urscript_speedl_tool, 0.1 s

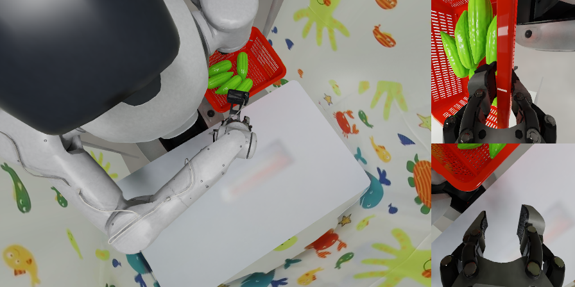R 78 772 204, 11 87 47, 98 -2 -18, 49. L 32 850 539, -15 77 -62, -49 48 72, 12. Camera 958, 0 99 16, 100 0 0

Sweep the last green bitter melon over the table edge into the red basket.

speedl(in_tool([0.000, 0.000, 0.000, 0.00, 0.00, 0.00]), a=5) # right
rq_move(151) # right
speedl(in_tool([-0.028, -0.136, 0.066, 0.00, 0.01, 0.04]), a=5) # left
rq_move(255) # left
